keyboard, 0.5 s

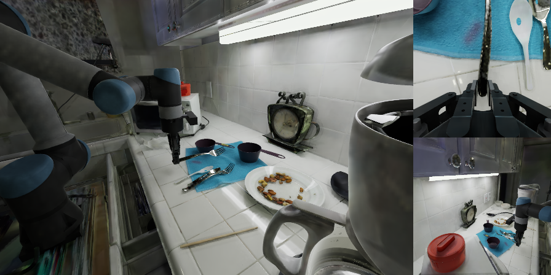R -130 308 561, -3 100 -1, 28 0 -96, 14. Camera 356, -2 39 92, 100 5 0

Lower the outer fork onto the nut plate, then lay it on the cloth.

> f15 x14
